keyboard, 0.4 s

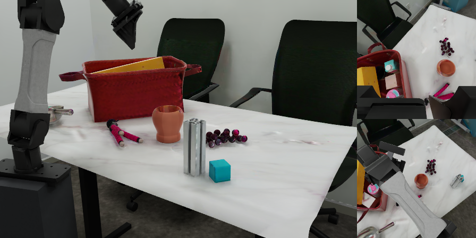R -147 160 1208, 60 79 15, 6 14 -99, 58. Camera 432, 0 32 95, 100 1 0

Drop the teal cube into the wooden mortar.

> d20 f2 s41 e5 j2
